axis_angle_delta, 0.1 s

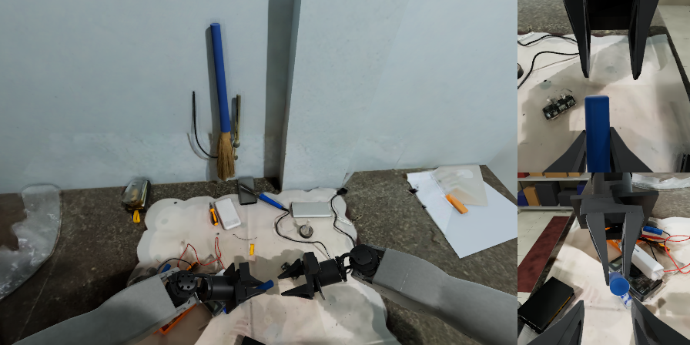R 405 -8 171, -15 93 -33, 99 16 -1, 39. L 406 53 145, 16 -88 -44, -99 -17 -2, 18. Base. Camera 159 60 850, 69 0 -72, 0 -100 0

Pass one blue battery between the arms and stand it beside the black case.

right position: 0.1 0.2 -0.3; rotation: -0.89 0.42 -0.16 0.2; gripper: 4.0
left position: -0.1 0.0 0.0; rotation: -0.59 -0.01 -0.80 0.2; gripper: 0.4
